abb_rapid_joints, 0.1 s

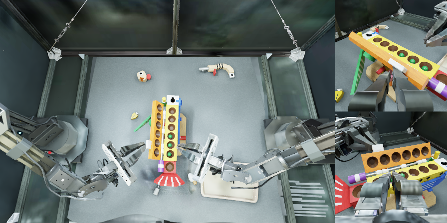R joints 25 3 37 -97 46 -56, -52 -7 178, 38 84 -37, 91 -40 3, 0. L joints -43 -1 45 78 70 49, -47 114 173, 60 -71 -38, -76 -65 0, 0. Camera -146 29 828, 32 1 -95, 1 -100 0
T_ROB_R: MoveAbsJ [25.1,3.2,36.6,-97.0,46.2,-56.1], vmax, fine, tool0;
T_ROB_R: g_MoveTo 0.0;
T_ROB_L: MoveAbsJ [-42.7,-1.5,45.3,78.1,69.5,49.4], vmax, fine, tool0;
T_ROB_L: g_MoveTo 0.0;

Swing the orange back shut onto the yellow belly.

T_ROB_L: MoveAbsJ [-39.9,-1.2,39.9,78.4,68.3,54.5], vmax, fine, tool0;
